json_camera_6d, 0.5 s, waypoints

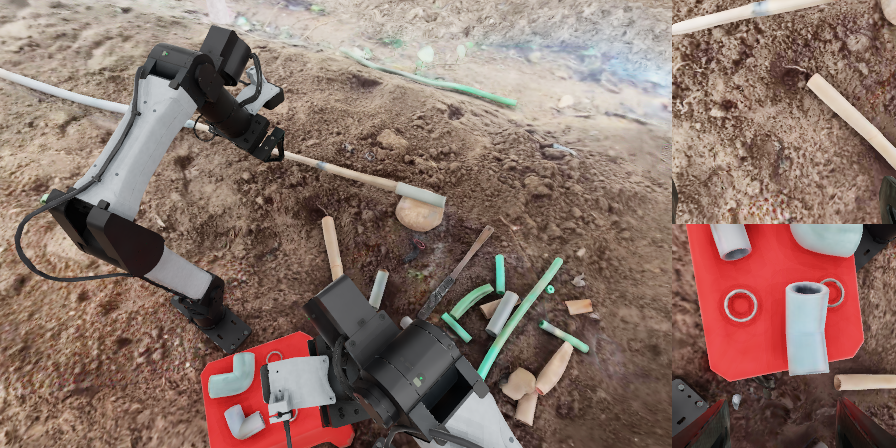R -18 216 517, -38 42 82, -21 -91 36, 54. L -150 -157 739, 28 24 93, 81 47 -36, 98. Camera 1186, 0 -57 -82
{"right": {"position": [-0.018, 0.216, 0.517], "rotation": [-0.899, 0.034, -0.436, -0.211, -0.907, 0.364], "gripper": 0.054}, "left": {"position": [-0.150, -0.157, 0.739], "rotation": [0.521, -0.851, 0.060, 0.807, 0.468, -0.360], "gripper": 0.098}}

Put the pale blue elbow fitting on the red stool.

{"right": {"position": [0.001, 0.203, 0.487], "rotation": [-0.865, 0.054, -0.499, -0.235, -0.922, 0.308], "gripper": 0.060}, "left": {"position": [-0.150, -0.157, 0.739], "rotation": [0.521, -0.852, 0.058, 0.807, 0.469, -0.360], "gripper": 0.098}}
